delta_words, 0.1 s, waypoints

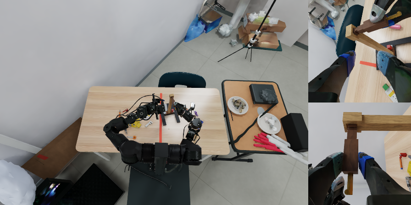R 135 1032 523, -66 2 75, 1 100 -2, 19. L 62 992 505, 68 50 53, 16 61 -77, 31. Camera 1328, 0 89 46, 100 0 0

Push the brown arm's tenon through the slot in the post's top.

R left 2 down 1 away 5 tipright 1 close 19 L tipaway 0 open 1
